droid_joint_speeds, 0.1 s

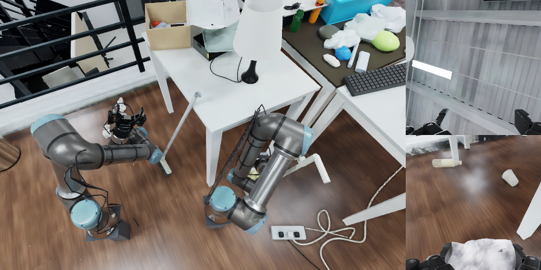R joints -130 -141 -152 62 114 -204, 297 -583 294, 70 -6 -71, -11 -99 -3, 79. L joints 39 -71 122 -297 -104 61, 307 36 887, 7 -47 88, -12 88 47, 87. Camera -284 -177 1609, 51 -6 -86, -12 -99 0

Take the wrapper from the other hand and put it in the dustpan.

[-0.02, -0.42, 0.17, 0.35, 0.03, -0.03, 0.55, 0.00, 0.00, 0.00, 0.00, 0.00, 0.00, 0.00]
